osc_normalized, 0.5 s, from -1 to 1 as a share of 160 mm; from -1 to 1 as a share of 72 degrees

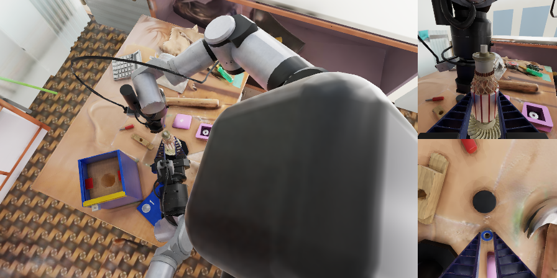R 410 -269 12, 11 2 -99, 17 -98 0, 21. L 330 -184 137, 42 -91 0, -91 -42 1, 38. Camera 131 17 889, 9 -31 -95, -96 -29 0

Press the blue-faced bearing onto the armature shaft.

[-0.007, -0.002, 0.117, 0.003, 0.002, -0.002, 1.00, 0.000, 0.000, 0.000, 0.000, 0.000, 0.000, 1.00]
